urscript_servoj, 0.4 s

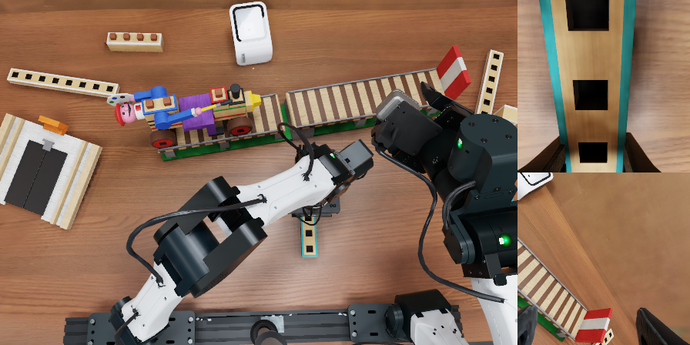R joints 8 51 58 -33 0 -54, 310 -206 340, 91 11 -41, 40 -53 75, 57. L joints -54 125 88 -54 -1 -54, 234 -84 26, 1 -1 -100, -2 -100 1, 31. Camera 22 33 910, 31 -2 -95, -3 -100 1
servoj([0.1417, 0.8884, 1.0102, -0.5758, 0.0002, -0.9396]) # right
rq_move(114) # right
servoj([-0.9435, 2.1818, 1.5399, -0.9364, -0.0155, -0.9478]) # left
rq_move(178) # left

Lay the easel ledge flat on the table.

servoj([0.1420, 0.8778, 1.0411, -0.5839, -0.0051, -0.9473]) # right
rq_move(112) # right
servoj([-0.9512, 2.2007, 1.5188, -0.9114, -0.0100, -0.9526]) # left
rq_move(255) # left
